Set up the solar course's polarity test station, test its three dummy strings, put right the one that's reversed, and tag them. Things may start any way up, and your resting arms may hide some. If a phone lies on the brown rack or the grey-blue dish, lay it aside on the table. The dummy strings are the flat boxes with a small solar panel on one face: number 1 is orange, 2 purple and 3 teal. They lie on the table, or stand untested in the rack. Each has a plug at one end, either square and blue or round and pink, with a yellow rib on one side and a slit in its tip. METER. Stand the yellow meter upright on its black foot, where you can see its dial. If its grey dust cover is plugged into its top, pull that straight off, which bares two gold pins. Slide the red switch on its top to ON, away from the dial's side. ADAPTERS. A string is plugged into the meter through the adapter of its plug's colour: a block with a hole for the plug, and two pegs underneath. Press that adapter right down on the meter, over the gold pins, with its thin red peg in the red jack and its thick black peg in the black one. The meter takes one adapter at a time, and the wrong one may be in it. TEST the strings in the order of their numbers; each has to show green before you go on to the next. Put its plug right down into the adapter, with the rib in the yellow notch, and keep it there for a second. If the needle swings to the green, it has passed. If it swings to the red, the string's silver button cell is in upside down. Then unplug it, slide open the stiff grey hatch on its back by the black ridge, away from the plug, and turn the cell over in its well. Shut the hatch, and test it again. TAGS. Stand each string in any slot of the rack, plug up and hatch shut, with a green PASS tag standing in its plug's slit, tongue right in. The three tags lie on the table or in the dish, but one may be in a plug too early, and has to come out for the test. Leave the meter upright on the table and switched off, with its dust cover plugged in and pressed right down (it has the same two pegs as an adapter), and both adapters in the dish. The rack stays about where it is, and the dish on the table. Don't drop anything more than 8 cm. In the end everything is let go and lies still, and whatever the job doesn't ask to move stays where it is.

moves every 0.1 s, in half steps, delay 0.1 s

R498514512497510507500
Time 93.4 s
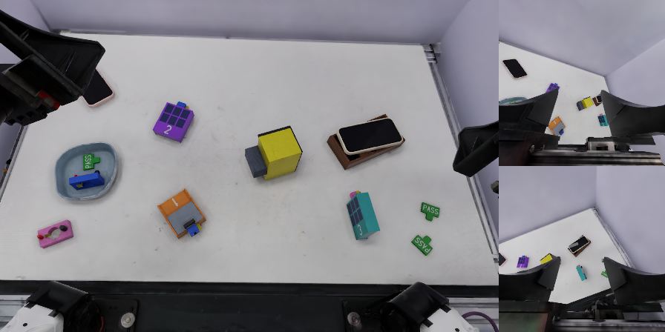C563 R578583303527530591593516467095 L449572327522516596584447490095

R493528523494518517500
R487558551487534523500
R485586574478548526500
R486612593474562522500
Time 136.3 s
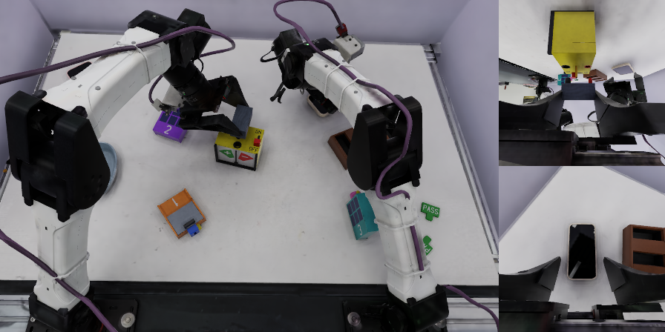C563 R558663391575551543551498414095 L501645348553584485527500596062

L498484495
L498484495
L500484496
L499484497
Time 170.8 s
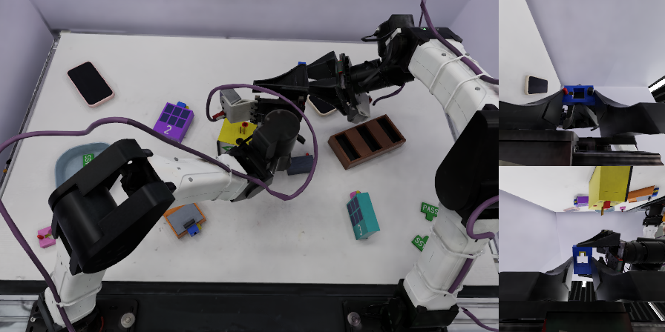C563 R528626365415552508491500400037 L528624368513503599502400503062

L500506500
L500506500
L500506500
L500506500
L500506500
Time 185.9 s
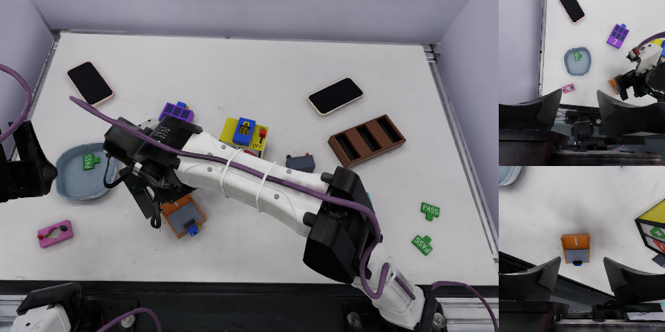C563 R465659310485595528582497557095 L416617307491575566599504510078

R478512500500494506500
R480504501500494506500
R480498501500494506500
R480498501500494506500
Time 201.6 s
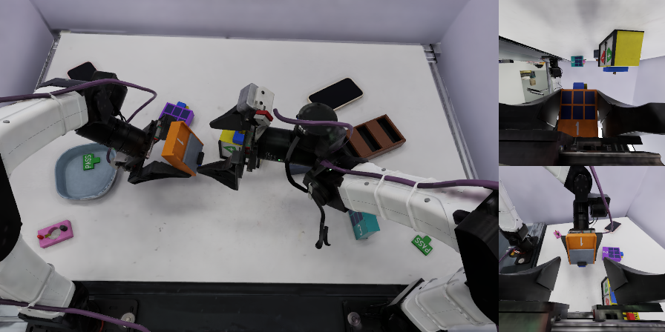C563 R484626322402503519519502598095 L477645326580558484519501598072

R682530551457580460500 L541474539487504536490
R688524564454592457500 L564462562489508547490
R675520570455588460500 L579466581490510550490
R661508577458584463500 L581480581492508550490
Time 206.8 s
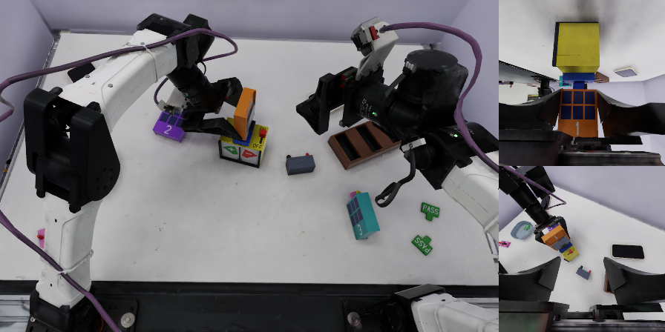C563 R532617345441536573580511559095 L502650350553583480531503595072

L499490502
L499490502
L500490500
L498490499
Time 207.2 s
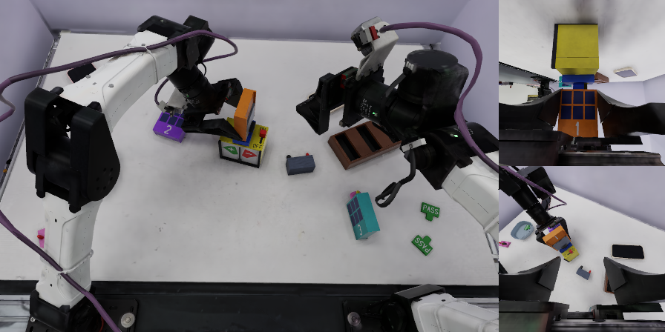C563 R532616345441536573580511559095 L502650350553583481531502595072

L498490499
L498490499
L500488500
L500488500
L500488500
L500490500
L500490500
L500490500
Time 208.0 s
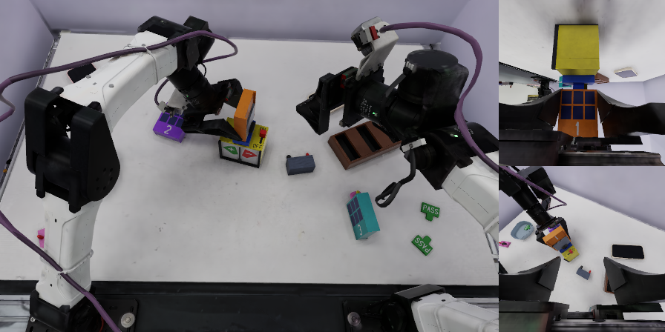C563 R532616345441536573580511559095 L502650350553583481531502595072

L499494502
hold
hold
hold
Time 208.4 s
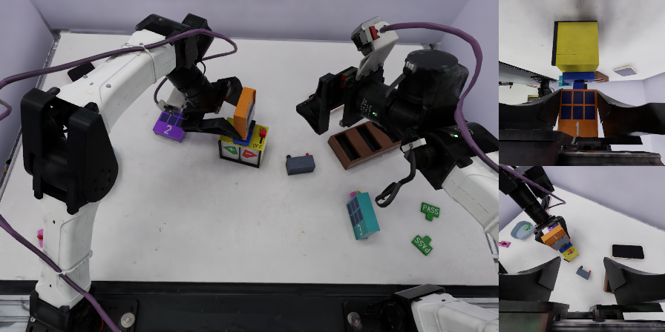C563 R532616345441536573580511559095 L502649350554582482531501595072

L501510503
L500516504
L500522504
L499530504
L499536504
L499536504497500501490
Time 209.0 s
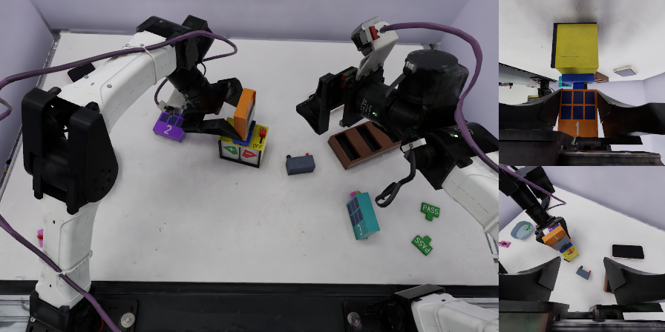C563 R532616345441536573580511559095 L502650350554582482531501595072

L499534502
L498534499497500503490
L499532497
L498526499
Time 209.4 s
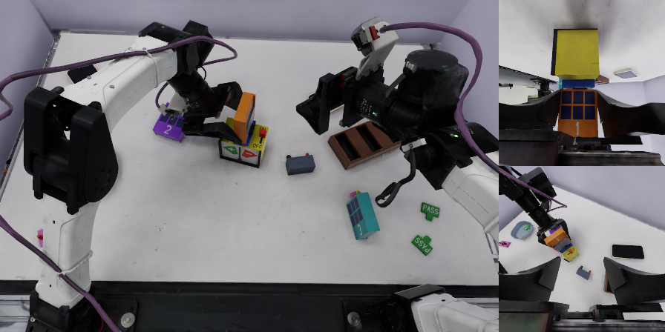C563 R532616345441536573580511559095 L502653350554582482531501595072

L498522499
L498522499
L498522499
L498522499
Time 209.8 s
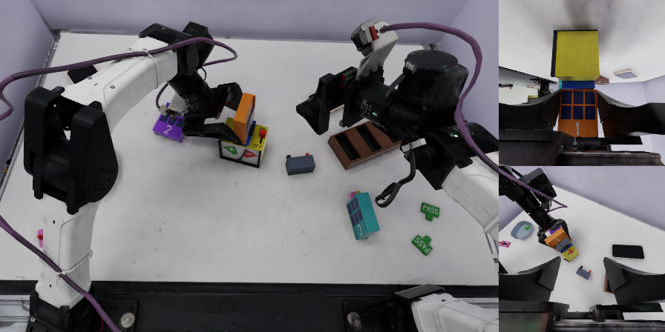C563 R532617345441536573580511559095 L502653350554582482531501595072

L497520501
L498520499
L498518499
L498518499
L498518499
L498518499
L497516501
L497516501
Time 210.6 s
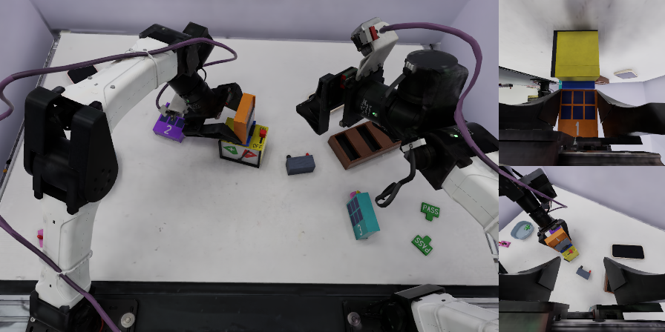C563 R532617345441536573580511559095 L502654350554582482531501595072

L497516501
L496516500
L497514501
L497514501
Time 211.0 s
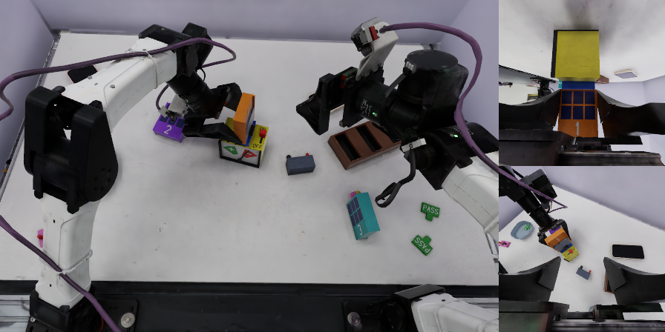C563 R532617345441536573580511559095 L502654350555581481530502595072

L496514500
L496514500
L497514501
L497514501
L497514501
L496514500
L497514501
L497514501
L496514500
L497514501
L497514501
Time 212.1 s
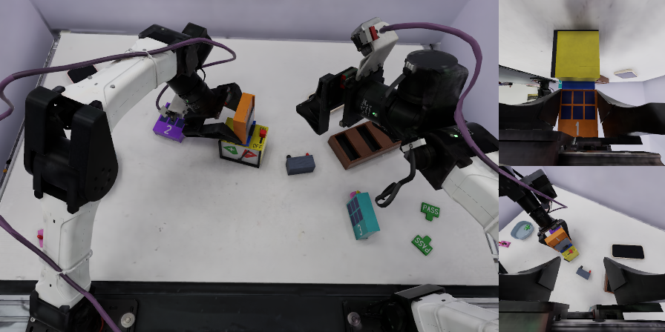C563 R532617345441536573580511559095 L502654350555581481530502595072

L497514501
L496514500
L496514500
L497514501
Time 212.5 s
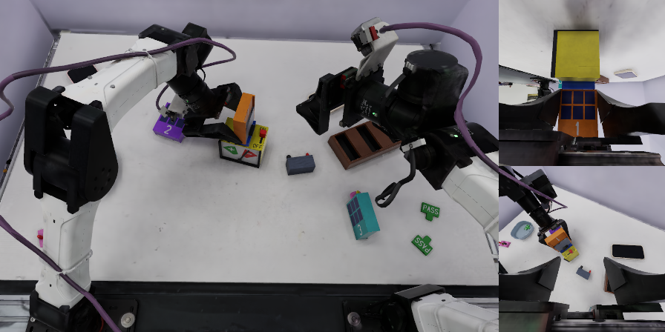C563 R532617345441536573580511559095 L502654350555581481530502595072

L497514501
L497514501
L496508499
L497500497499500504490
L497494497
L497488497
L498480495497500503490
L498474495
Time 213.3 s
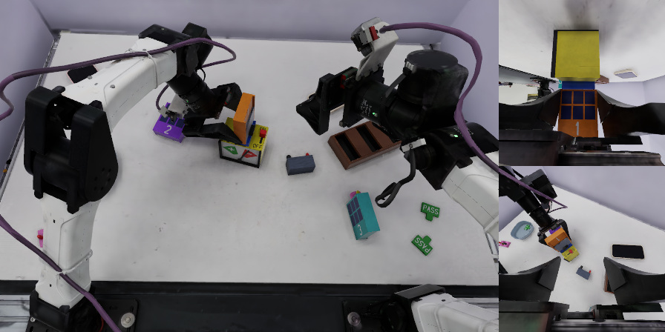C563 R532617345441536573580511559095 L502654350555581481530502595072

L496460494
L496448494
L496438499
L501428503505500498490
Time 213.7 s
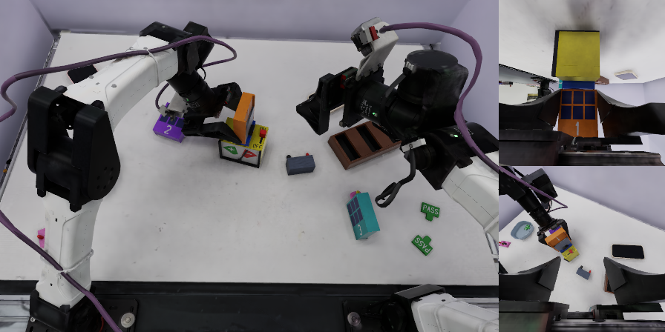C563 R532617345441536573580511559095 L501653350553582480530504595072

L501430503506500496490
L503438499507500494490
L503446499507500494490
L503448499507500494490
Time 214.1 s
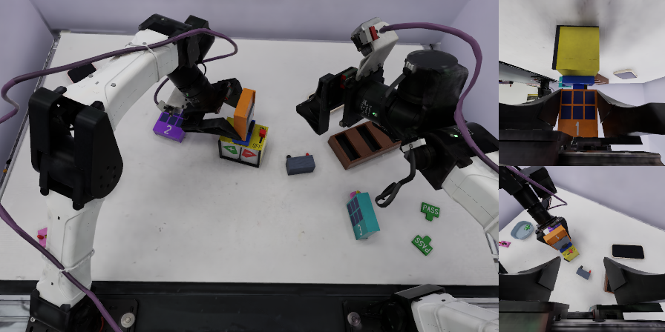C563 R532617345441536573580511559095 L501651350552583479530505595072

L503448499507500494490
L503448499507500494490
L503452499505500493490
L503458497505500493490
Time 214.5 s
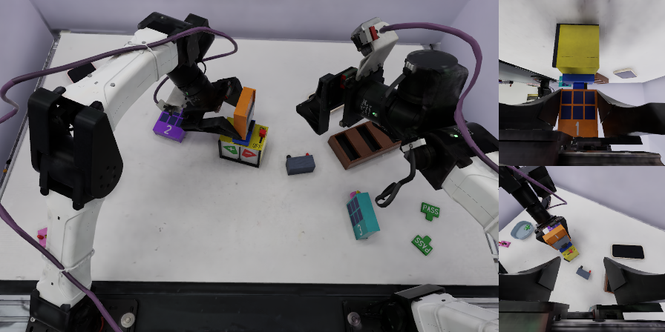C563 R532617345441536573580511559095 L501650350552583480530504595072

L503464497504500495490
L505470498504502495490
L503472497504502495490
L503480499
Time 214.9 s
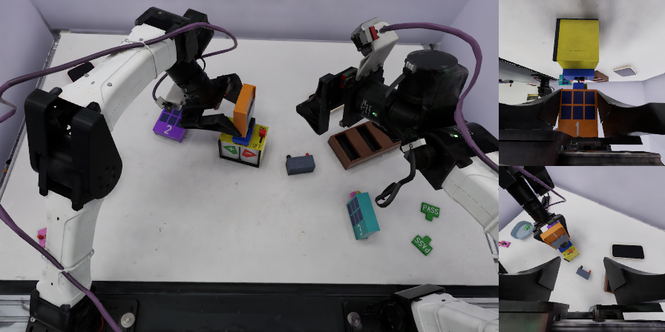C563 R532617345441536573580511559095 L501647350553583481530503595072

L501492496
hold
L501508498
L501510498
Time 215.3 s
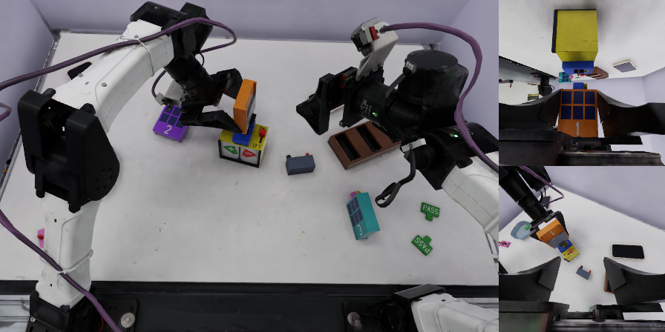C563 R532617345441536573580511559095 L502644350554582482531501595072

L500510500
L500510500
L500510500
L500510500
L500510500
L500510500
R496492488514482492500 L502490501499500497490
R490486475527464485500 L506472500
R488478459547444477500 L530446541530504477490
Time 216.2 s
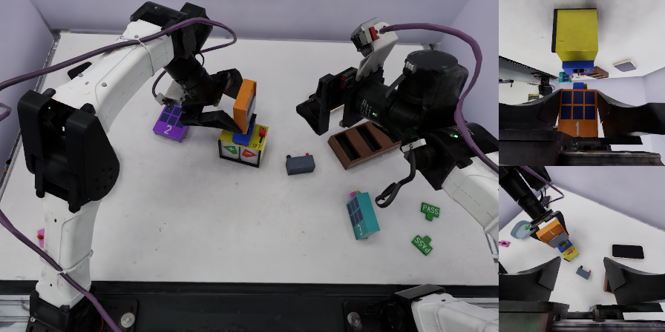C563 R532617345440535572579510561095 L502643350555582481531501595072

R487468448564430471500 L557424581561508457490
R483468442581422471500 L563430590581514445490
R476468440591418468500 L565424584593516439490
R465476440599418471500 L554416556598520438490
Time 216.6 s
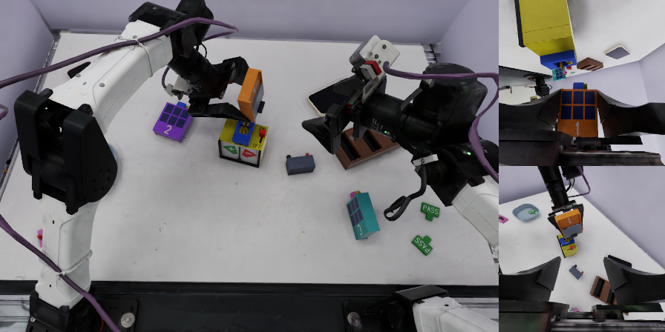C563 R532615337426526561559483579095 L507640356565575493533480592072

R460480440602418474500 L548404544600520437490
R456484441606422478500 L537400522602522438490
R453486442609426483500 L529400507603524441490
R448486440614428487500 L519402484605524443490
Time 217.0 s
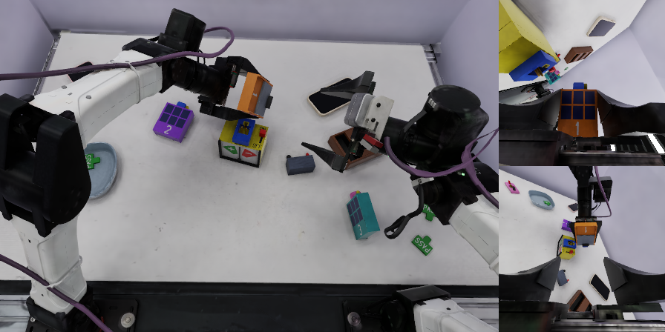C563 R528615330410514540526443578095 L512636358581557509531444577072

R444488438616430492500 L511400466606524444490
R435496439617434497500 L498400444608524446490
R427512438613436502500 L489400427609524449490
R420528445602442506500 L479408413603524453490
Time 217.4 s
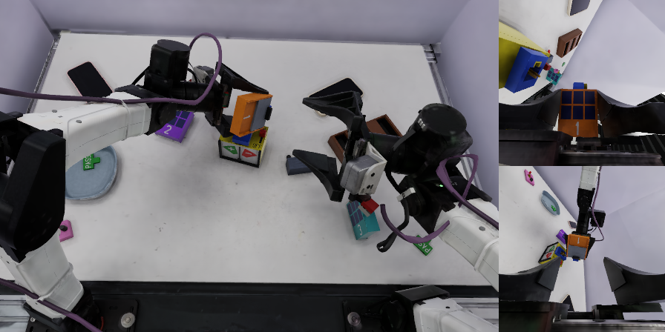C563 R521616324401504516503410543095 L511633349593534516523416550072

R418534450595448510500 L474418405600522456490
R419536461571458510500 L474432411584518463490
R418538467555466508500 L474446420573512470490
R431530472530476505500 L479456443555506478490
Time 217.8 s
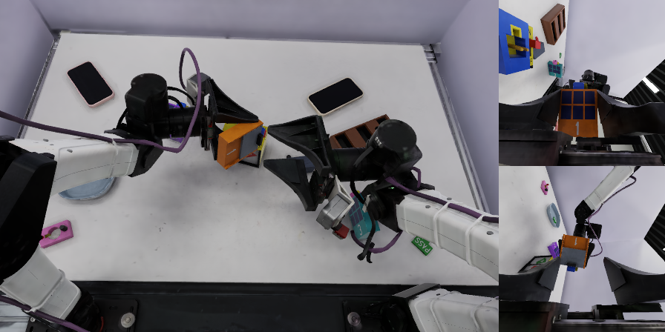C563 R508623318400500491499400508095 L507629333598514512512403519072

R444526479515482501500 L483468460542502484490
R467514492506490500500 L490468481532498489490
R482506502 L495468496525496490490
R489502511 L498468506521494491490
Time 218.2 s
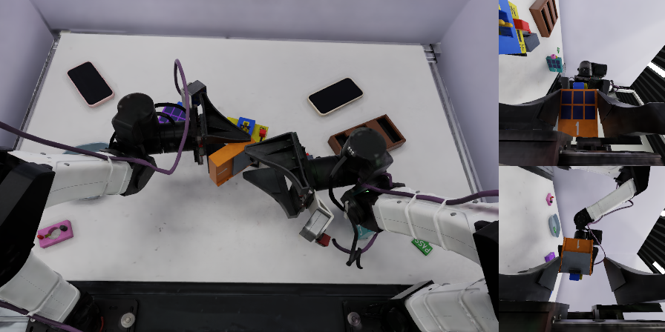C563 R500627313402500481500400499095 L505629325599508509508401507072

R491502512 L497470507520494493490
R491504512 L497472507518494492490
R492504510 L497474507515494493490
R495504507 L500476506514496492490
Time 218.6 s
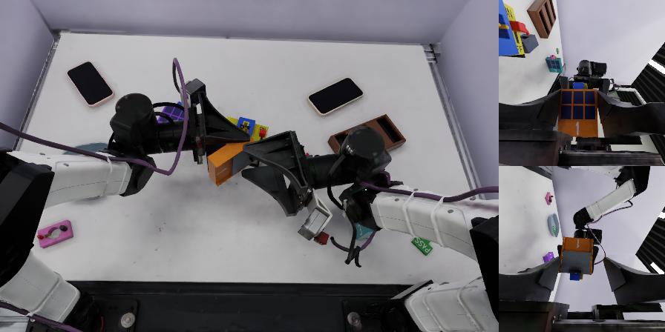C563 R500627314402500481501400497095 L504628326599507510507400504072

R497506503 L500480504510496495490
R497508501 L500484504508496496490
R500508500 L501492503
R500504500
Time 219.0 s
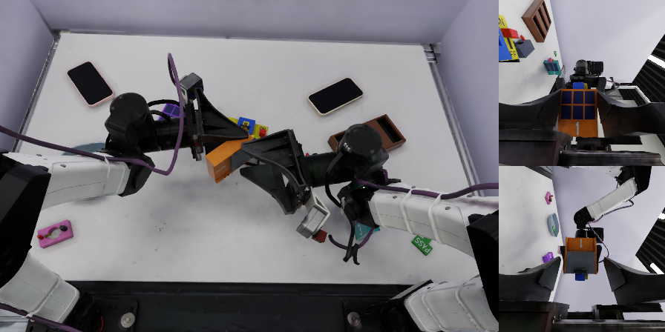C563 R499627315402500480501400497095 L504625326599504511504400498072

L500506504
L501508503
L501508503
L502508501
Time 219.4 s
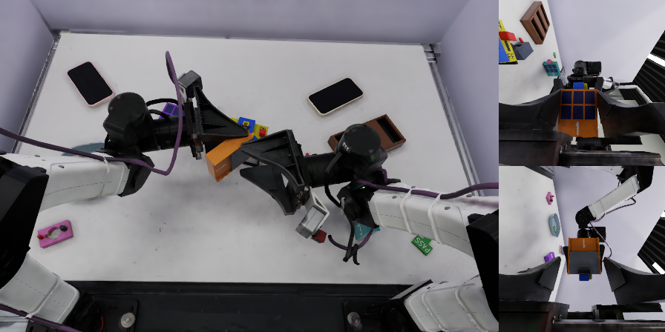C563 R499627315402500481500400498095 L504624326599503512503400496072

L502508501
L502508501
L500508500
L500508500
L500508500
L500506500
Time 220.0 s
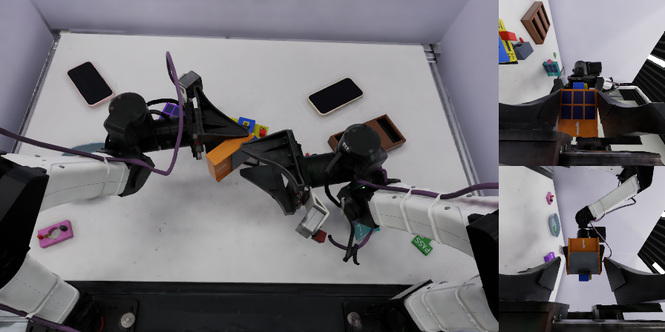C563 R499627315402500481500400498095 L504624326599503513504400497072

L500506500
L500504500
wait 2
R489498500502504501500
R478496500501506503500
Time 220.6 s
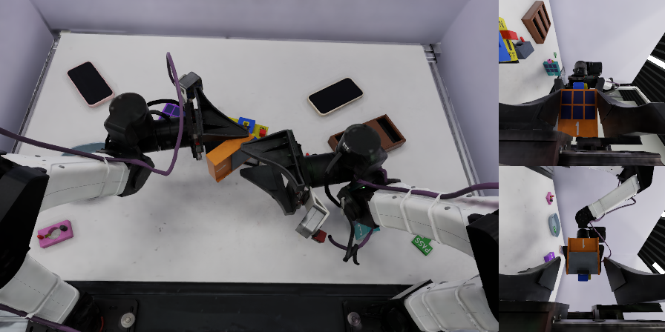C563 R499627315402500481500400498095 L504624326599504513504400498072

R465496497501506503500
R459496495501506503500
R456500497
R456502498
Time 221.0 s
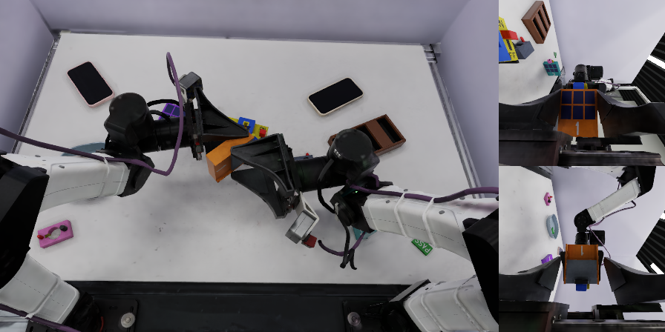C563 R494627313402500481501400497095 L504624326599504513504400498072

R460500500497502501500
R466498500
R479498505
R488498508
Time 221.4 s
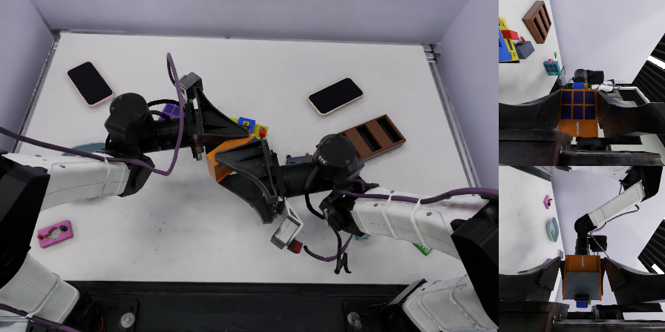C563 R488627310402500481500400497095 L504625326599504513504400498072

R494496511
R495496509
R495496509499500502460
R495496507499500502460
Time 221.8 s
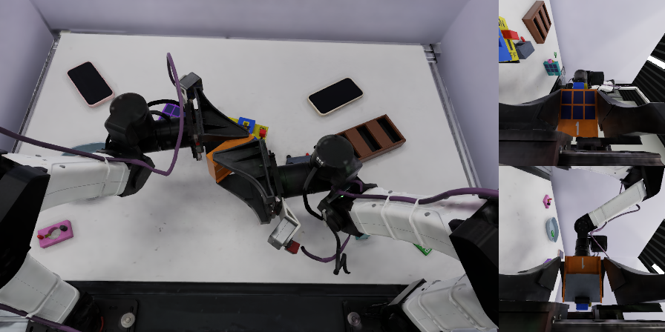C563 R488627311402500482500400498089 L504625326599504513504400498072

R495498507499500502460
R499496504500500500460
R499496504500500500460
R499496504500500500460
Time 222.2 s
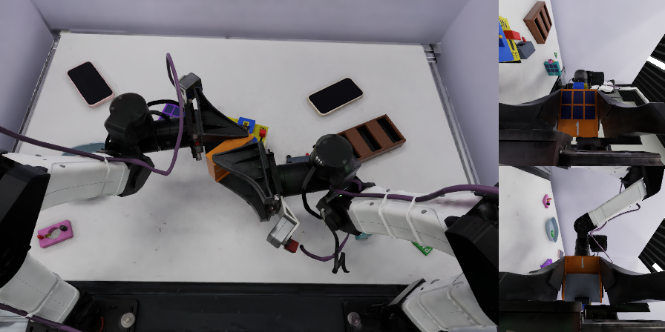C563 R488627311402500482501400498072 L504625327599504513504400499072

R499496502
R499496502
hold
L503498499
L503498499
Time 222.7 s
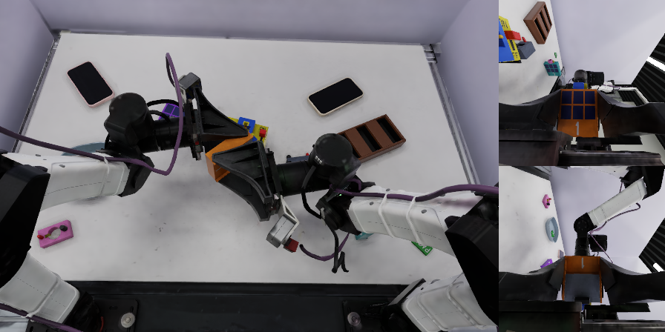C563 R487627311402500482501400499072 L504625327599504513504400499072

hold
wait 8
L503498499503502499524
L503498499503502499524
L503498499503502499523
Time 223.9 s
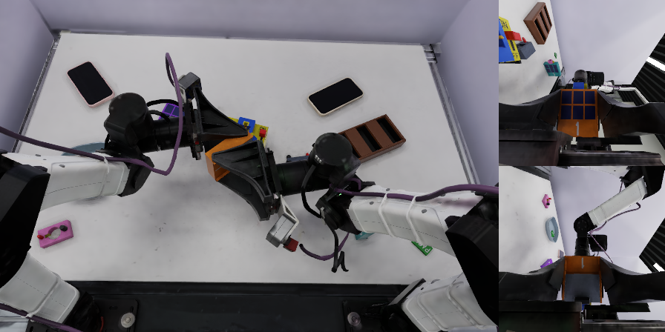C563 R487627312402500482501400499072 L504625326599504513504400499082

R503504497 L493500506
R504506495 L488500515
R504506495 L489498513
R502506494 L489500511
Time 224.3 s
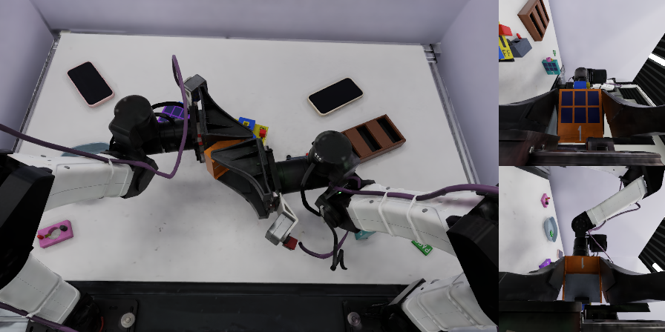C563 R487626312402499482501400498072 L506625325599503511504400498095

R502506494 L493498508
R502506494 L497498503
R503506497 L501496498
R503506497 L501498496498502499500
